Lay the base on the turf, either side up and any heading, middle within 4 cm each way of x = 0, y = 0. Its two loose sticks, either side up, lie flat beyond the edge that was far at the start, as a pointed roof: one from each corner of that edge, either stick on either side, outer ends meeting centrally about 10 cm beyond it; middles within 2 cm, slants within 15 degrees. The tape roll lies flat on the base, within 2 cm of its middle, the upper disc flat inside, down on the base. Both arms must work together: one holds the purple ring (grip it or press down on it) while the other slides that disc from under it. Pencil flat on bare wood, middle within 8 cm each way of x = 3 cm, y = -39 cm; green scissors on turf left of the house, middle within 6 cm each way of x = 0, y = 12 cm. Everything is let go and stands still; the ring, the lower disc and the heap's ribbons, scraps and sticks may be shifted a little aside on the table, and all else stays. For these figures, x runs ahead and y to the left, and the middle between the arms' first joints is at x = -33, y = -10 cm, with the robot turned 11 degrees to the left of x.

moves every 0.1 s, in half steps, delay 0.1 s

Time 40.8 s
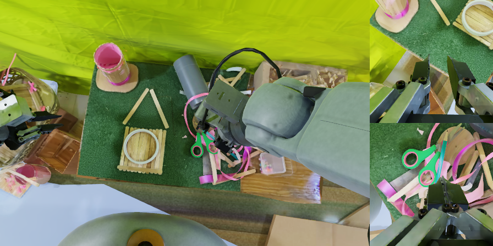C578 R519668280482598512549498587000e573521236 L432659286550582528548501412019e340549211

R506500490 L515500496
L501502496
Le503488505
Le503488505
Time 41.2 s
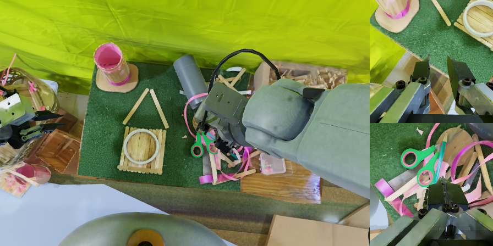C578 R520669279483598511548498588000e573521236 L434659286550582527546501411019e341549212

hold
hold
hold
hold
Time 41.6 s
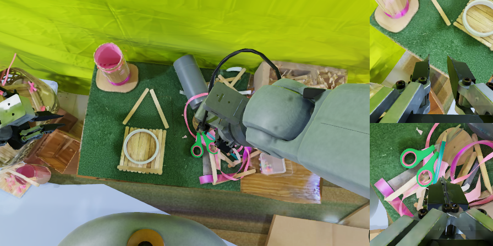C578 R520668279483598511548498588000e573521237 L434659286550582527546501411019e341548213

hold
R484524510498510501515
R473546522499522502515
R471550522498520501513
R477544516498514501505
R481536515500508500500
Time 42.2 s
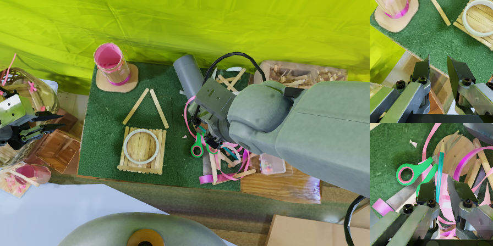C578 R515677283483598513560500580014e571528243 L434659285550582527546501411019e341548213

R487532512500506500500
R488524509
R491520506
R493518506
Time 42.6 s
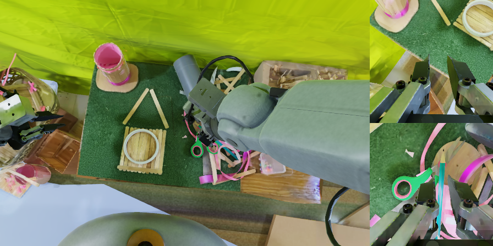C578 R514682284484598513562500579014e569532247 L434659285550582527546501411019e341548213

R495516505
R495516505
R495516503
R495516503
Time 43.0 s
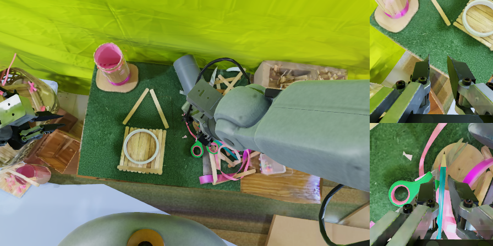C578 R513685284484598513562500579014e568535249 L434659285550582527546501411019e341548213

R497510503
R497504505
R499500504
R499500502
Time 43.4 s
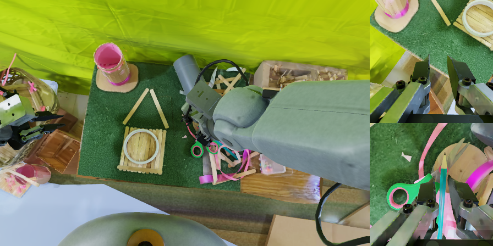C578 R513687285484598513562500579014e567536249 L434659285550582527546501411019e341548213

hold
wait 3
R498502501500502500486
R498502501500502500486
R500500500500500500491
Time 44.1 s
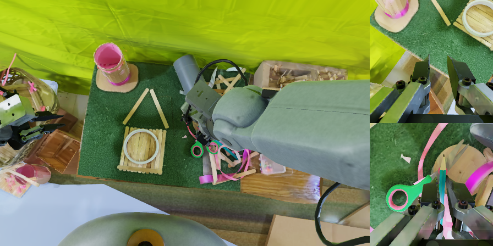C578 R513687285484598513562500578007e567536250 L434659285550582527546501411019e341548213

hold
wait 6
R502490501
R503480503
R508474508
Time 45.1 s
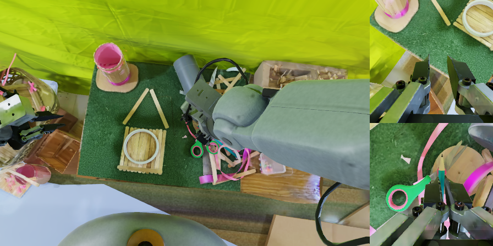C578 R513685286484598513562500578006e568535249 L434659285550582527546501411019e341548213

R510474508
R511466510 Le506488507
R508460508 Le506486507
R505444505
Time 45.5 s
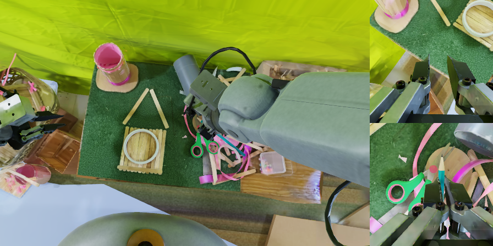C578 R514679287484598513562500578006e569531246 L434659286550582527546501411019e341547213

R504432499
R500450500e490454476
R510476481500490500496e491466482 L529508492499506502500
R524492459500482500496 L556514485498512507500
